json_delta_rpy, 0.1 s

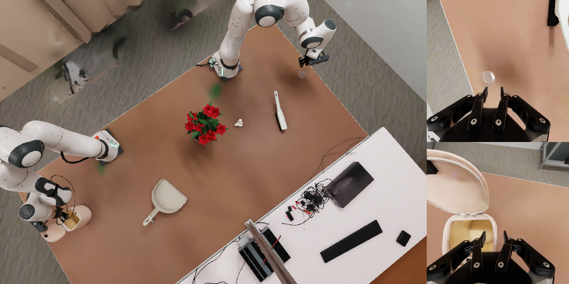R 205 -917 116, 6 -26 -96, -97 -23 0, 50. L 319 921 127, 11 -5 -99, -33 -95 1, 37. Camera 542 -7 1472, -11 8 -99, 58 81 0

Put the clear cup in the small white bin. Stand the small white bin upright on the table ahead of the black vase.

{"right": {"grip": 0.56}, "left": {"position": {"x": 1.4, "y": -0.1, "z": -2.7}}}
